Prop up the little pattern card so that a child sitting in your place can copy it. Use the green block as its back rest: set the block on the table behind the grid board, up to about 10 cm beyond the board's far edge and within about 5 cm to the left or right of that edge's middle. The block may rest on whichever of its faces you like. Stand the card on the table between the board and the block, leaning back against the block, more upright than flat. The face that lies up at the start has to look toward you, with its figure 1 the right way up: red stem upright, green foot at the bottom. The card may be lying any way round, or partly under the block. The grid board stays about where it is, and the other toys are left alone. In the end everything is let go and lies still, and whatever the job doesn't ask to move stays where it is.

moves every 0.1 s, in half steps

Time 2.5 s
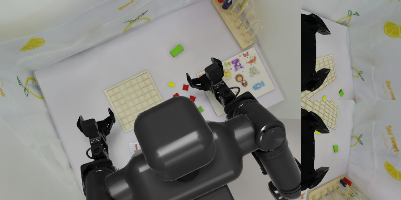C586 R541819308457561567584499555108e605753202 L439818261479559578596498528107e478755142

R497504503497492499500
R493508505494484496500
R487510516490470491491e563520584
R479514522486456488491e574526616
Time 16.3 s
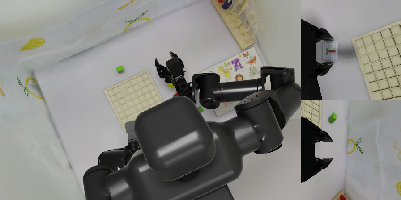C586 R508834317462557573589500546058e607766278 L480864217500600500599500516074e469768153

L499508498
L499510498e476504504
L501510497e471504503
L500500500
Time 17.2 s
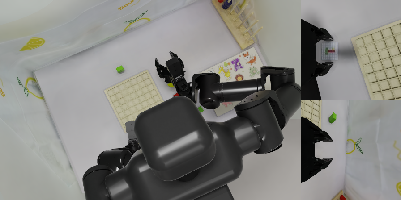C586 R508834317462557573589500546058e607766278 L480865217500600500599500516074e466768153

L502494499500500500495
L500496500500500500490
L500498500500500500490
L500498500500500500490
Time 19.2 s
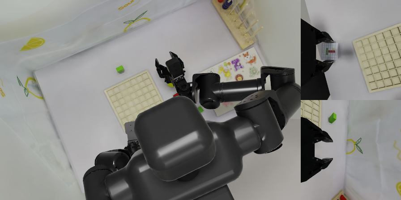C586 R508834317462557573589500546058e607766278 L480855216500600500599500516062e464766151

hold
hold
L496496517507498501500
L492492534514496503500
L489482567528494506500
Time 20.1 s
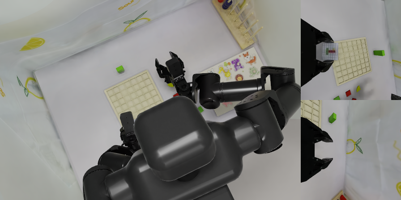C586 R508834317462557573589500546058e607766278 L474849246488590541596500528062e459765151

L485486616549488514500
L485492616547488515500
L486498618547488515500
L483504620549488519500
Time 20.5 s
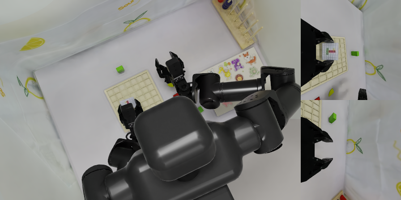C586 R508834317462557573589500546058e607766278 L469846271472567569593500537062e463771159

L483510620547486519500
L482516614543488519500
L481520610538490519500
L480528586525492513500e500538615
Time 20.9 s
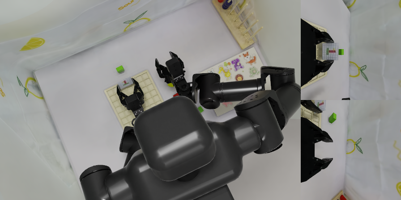C586 R508834317462557573589500546058e607766278 L465849293459540582589500545062e470780177

L481532569516496508500e485528606
L485526547509500505500
L491522530
L494516516
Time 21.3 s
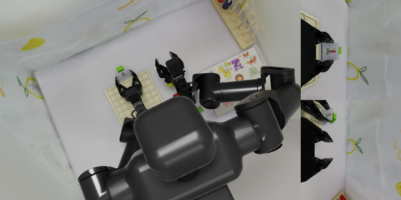C586 R508834317462557573589500546058e607766278 L463854301457534584589500546062e468784191

L493512509e475504528
L496508506e468502522
L501502508
L503502503
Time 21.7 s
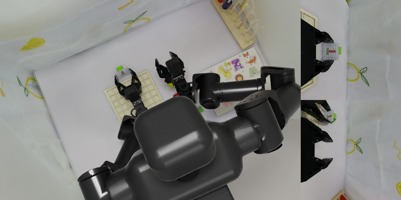C586 R508834317462557573589500546058e607766278 L462855302457534583589500546062e465784195

hold
hold
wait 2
L501502497498500501519
L501502497498500501519
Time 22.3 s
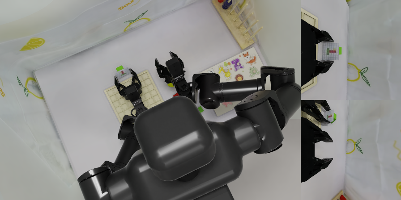C586 R508834317462557573589500546058e607766278 L462855302457534583589500546071e465784195

L503496492500500500515
L505492487e480500493
L512480471e468496474
L519462466
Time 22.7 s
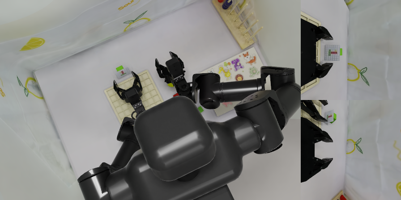C586 R508834317462557573589500546058e607766278 L463853298456534583588501547080e461784191

L522448459
L518442454
L511452465
L509466475
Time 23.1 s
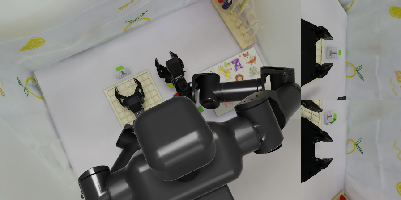C586 R508834317462557573589500546058e607766278 L465843291456534583589500546080e456781181

L506482489
L503492497
hold
hold
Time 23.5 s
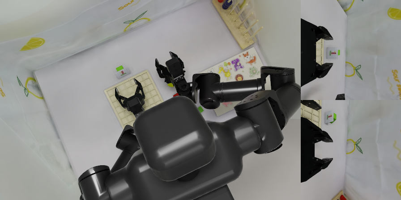C586 R508834317462557573589500546058e607766278 L466842290457534583589500546080e455781179

hold
hold
hold
hold
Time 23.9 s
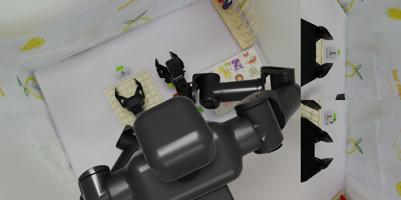C586 R508834317462557573589500546058e607766278 L466842290457534583589500546080e455781179

hold
hold
hold
hold
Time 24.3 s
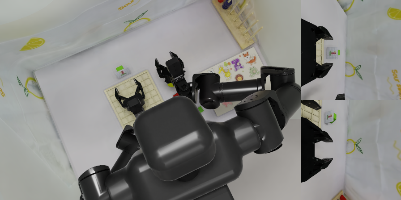C586 R508834317462557573589500546058e607766278 L466842290457534583589500546080e455781179

hold
hold
hold
hold
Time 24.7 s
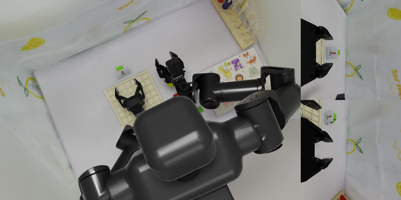C586 R508834317462557573589500546058e607766278 L466842290457534583589500546080e455781179

done
